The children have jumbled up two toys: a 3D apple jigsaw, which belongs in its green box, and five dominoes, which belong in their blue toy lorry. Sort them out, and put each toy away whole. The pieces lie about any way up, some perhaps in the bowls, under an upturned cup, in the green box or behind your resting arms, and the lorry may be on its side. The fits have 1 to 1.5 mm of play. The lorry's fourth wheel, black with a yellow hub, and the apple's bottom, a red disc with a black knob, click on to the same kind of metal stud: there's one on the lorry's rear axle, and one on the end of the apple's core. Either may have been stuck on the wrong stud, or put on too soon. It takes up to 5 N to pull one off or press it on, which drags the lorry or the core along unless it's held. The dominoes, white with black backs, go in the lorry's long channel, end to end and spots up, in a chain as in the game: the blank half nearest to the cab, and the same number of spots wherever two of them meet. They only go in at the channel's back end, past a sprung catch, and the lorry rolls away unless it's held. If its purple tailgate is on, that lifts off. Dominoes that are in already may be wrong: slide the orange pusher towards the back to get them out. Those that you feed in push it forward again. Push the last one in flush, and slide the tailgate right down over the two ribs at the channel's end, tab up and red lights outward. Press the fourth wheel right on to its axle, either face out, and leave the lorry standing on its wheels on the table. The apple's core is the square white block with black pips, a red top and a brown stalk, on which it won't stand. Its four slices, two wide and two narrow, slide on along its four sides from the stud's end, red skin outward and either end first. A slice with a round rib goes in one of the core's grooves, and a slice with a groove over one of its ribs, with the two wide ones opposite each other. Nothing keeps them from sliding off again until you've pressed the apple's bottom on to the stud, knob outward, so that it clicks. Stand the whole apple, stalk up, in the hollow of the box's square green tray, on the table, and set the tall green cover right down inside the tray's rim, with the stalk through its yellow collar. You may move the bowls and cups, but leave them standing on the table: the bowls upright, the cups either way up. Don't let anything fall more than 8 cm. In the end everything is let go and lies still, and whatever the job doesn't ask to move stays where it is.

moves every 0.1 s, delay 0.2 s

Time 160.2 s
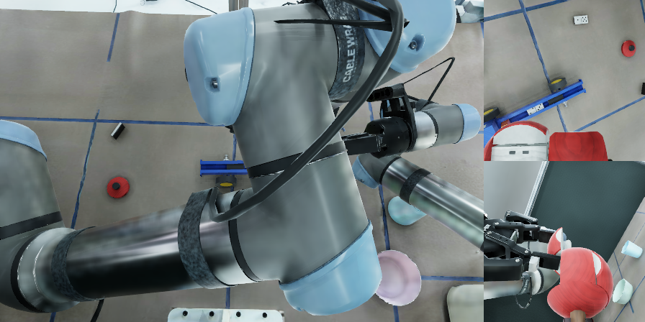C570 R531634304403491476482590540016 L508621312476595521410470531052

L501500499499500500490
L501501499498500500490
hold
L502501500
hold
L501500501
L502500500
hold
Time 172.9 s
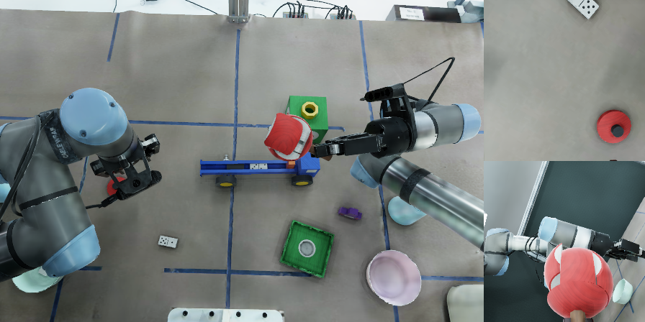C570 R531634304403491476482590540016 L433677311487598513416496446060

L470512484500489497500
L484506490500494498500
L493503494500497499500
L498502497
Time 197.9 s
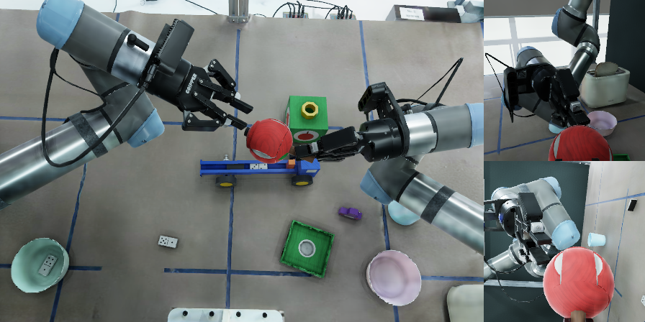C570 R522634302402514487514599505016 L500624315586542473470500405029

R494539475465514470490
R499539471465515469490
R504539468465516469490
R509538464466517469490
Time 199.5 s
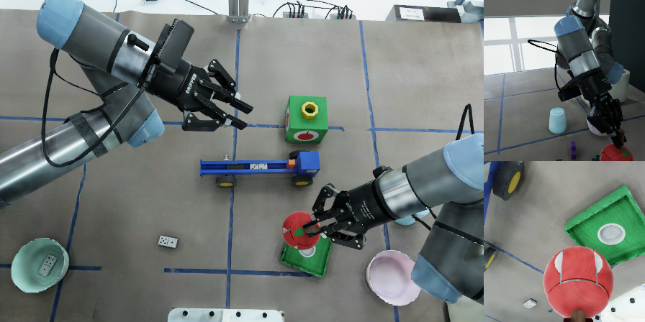C570 R533663272441578480549515414016 L500624315586542473470500405029

R508502488495503494490
R504501492497502497490
R502500495
R500500497
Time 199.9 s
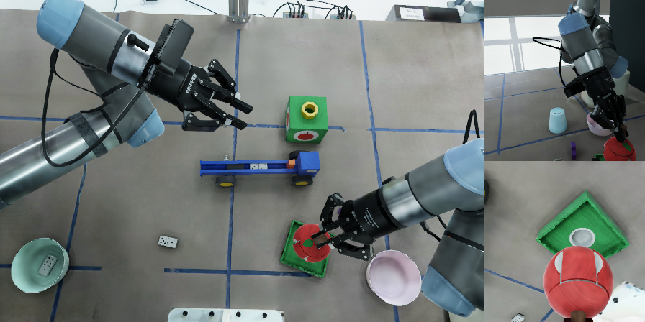C570 R537664267447582477545505411016 L500624315586542473470500405029

R500500498
hold
hold
hold
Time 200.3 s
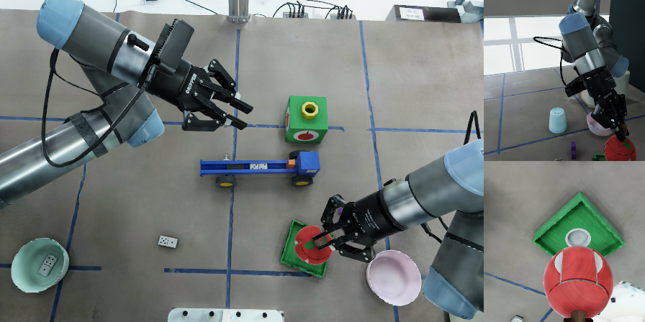C570 R537664266447582477545503411016 L500624315586542473470500405029

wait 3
R500503500
R501506500
R501508500
R502510501
R502511501
R502510501
R501510501
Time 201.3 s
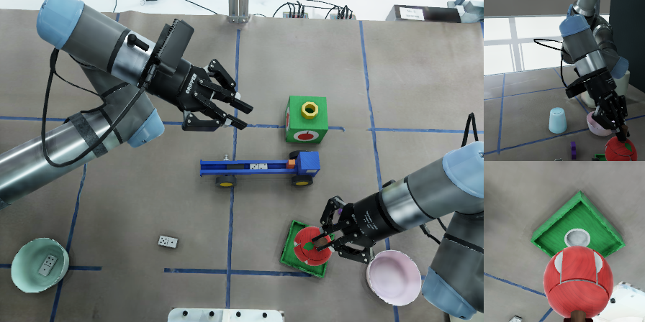C570 R537665266447582477545504411016 L500624315586542473470500405029

R501509501
R501508501
R501507501500500501490
R501506501
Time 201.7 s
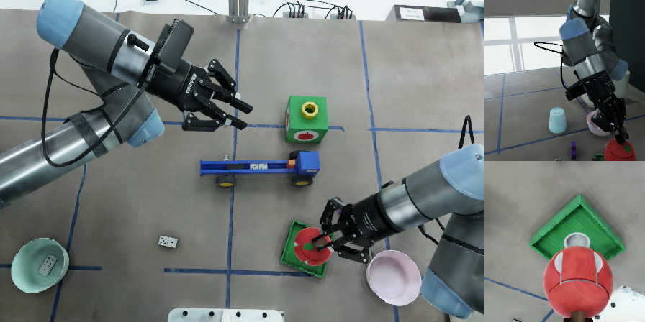C570 R537667266447582477545503411016 L500624315586542473470500405029

R501506501
R501505500
R501505500
R501505500
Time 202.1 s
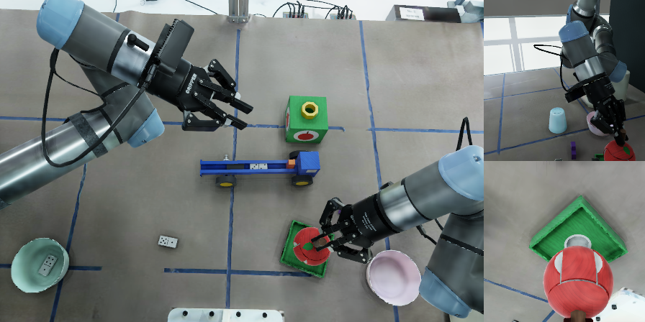C570 R537669266447581477545504411016 L500624315586542473470500405029

R501506500
R501506501
R501506501
R501505501
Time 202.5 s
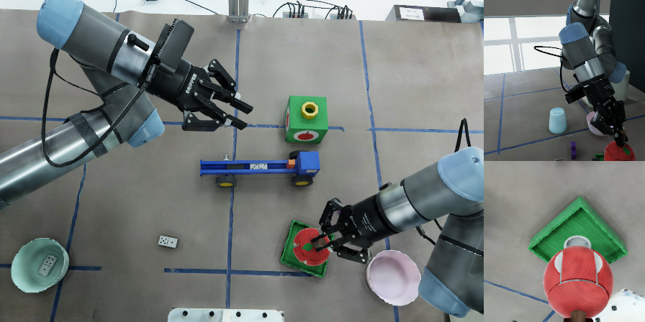C570 R537670266446581477545504411016 L500624315586542473470500405029

R501505501
R501505501
R501504501
R500503501
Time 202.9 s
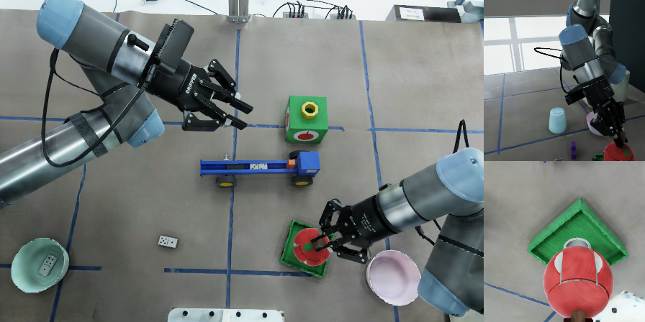C570 R538671266446581477545504411016 L500624315586542473470500405029

hold
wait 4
R501501500
R501502500
R501503500
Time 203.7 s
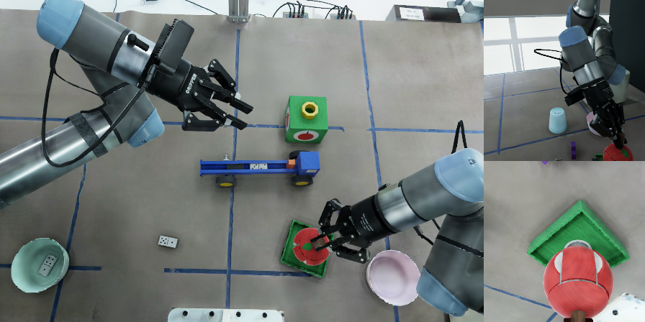C570 R538672266447581477545504411016 L500624315586542473470500405029

R500503499
R500503499
R500503499
R500504500
R500504500
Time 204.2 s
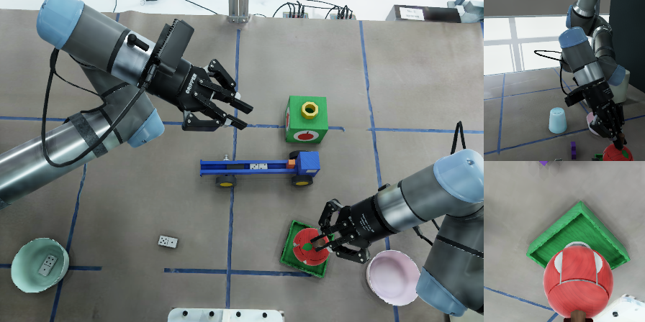C570 R538672266447581477545504411016 L500624315586542473470500405029

R500504500
R500504500
R500503500
R500503500
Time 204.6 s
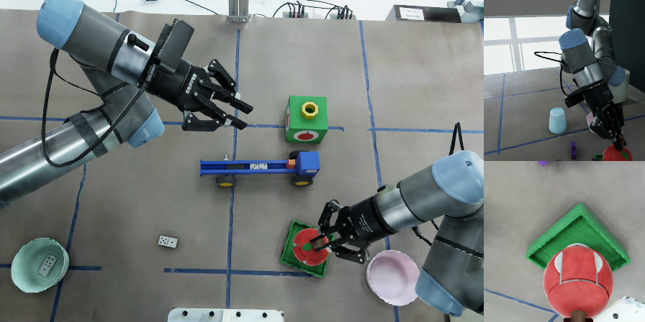C570 R538673266447581477545504411016 L500624315586542473470500405029

R500503500
R500503500
R500503500
R500503500
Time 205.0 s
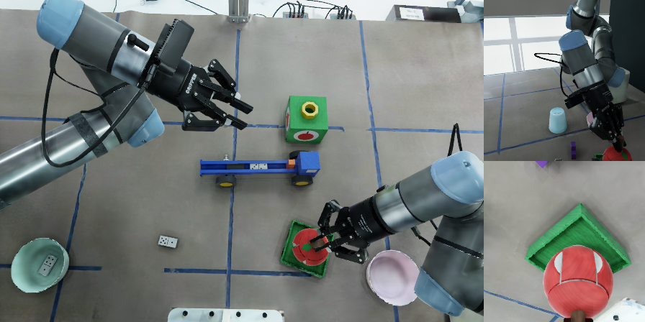C570 R538674266447581477545504411016 L500624315586542473470500405029

R500503500
R499503499
R499504499
R500504500
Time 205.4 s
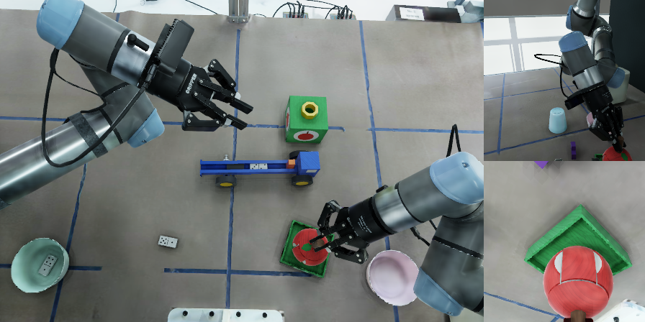C570 R538675266447581477545504411016 L500624315586542473470500405029

R500504500
R500500500
hold
R501499500
